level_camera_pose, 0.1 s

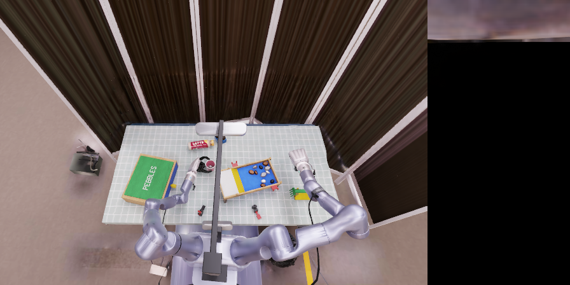R 426 1119 528, -17 98 -3, -16 0 99, 44, tips -32 91 115, -50 126 136, -43 80 79, -55 82 65, -70 76 55. L -36 1305 607, 98 9 16, -16 -1 99, 75, tips 32 80 128, 50 140 140, 44 69 83, 55 73 67, 70 70 57. Camera 1348, -1 86 51, 100 1 0
R606780382483598497484500599044t500500500i500500500m500500500r500500500l500500500 L491826402598509516484499599075t500500500i500500500m500500500r500500500l500500500

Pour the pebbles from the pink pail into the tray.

R606780382483598497484500599050t500500499i500499500 L492827402598508516484499599081
